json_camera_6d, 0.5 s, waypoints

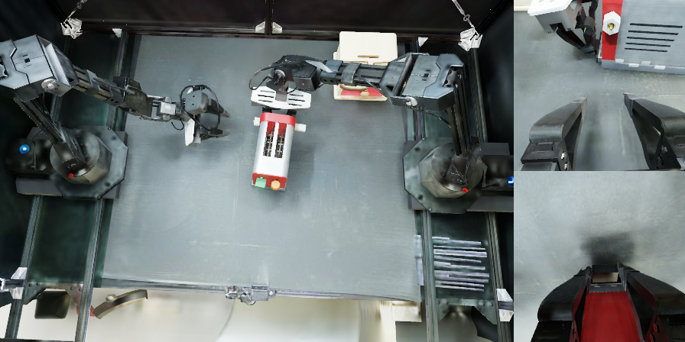R 58 -136 1086, -1 43 90, 99 15 -5, 30. L -81 -126 1049, 88 13 46, 0 96 -27, 41. Camera 1035, -1 -26 -97
{"right": {"position": [0.058, -0.136, 1.086], "rotation": [0.154, -0.890, 0.429, 0.988, 0.145, -0.053], "gripper": 0.030}, "left": {"position": [-0.081, -0.126, 1.049], "rotation": [0.476, -0.239, -0.847, 0.002, 0.963, -0.270], "gripper": 0.041}}

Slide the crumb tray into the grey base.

{"right": {"position": [0.056, -0.124, 1.084], "rotation": [0.155, -0.887, 0.435, 0.988, 0.146, -0.054], "gripper": 0.000}, "left": {"position": [-0.081, -0.126, 1.049], "rotation": [0.476, -0.239, -0.846, 0.002, 0.963, -0.270], "gripper": 0.042}}
